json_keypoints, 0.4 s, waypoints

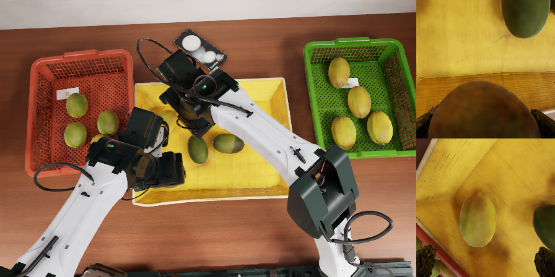R 387 77 143, 28 27 -92, -67 -64 -39, 80. L 238 116 126, 9 -29 -95, 4 -96 29, 65. Camera 41 24 898, 35 0 -94, -4 -100 -1
{"right": {"points": [354.3, 44.9, 253.9, 420.9, 108.9, 162.4, 354.0, 45.2, 123.9]}, "left": {"points": [227.8, 150.7, 240.5, 240.1, 75.6, 138.4, 236.4, 156.9, 113.6]}}

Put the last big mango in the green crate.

{"right": {"points": [357.0, 68.1, 242.5, 424.6, 129.7, 149.9, 354.9, 66.9, 112.4]}, "left": {"points": [223.6, 178.2, 250.4, 236.5, 92.8, 158.1, 239.0, 165.7, 125.5]}}
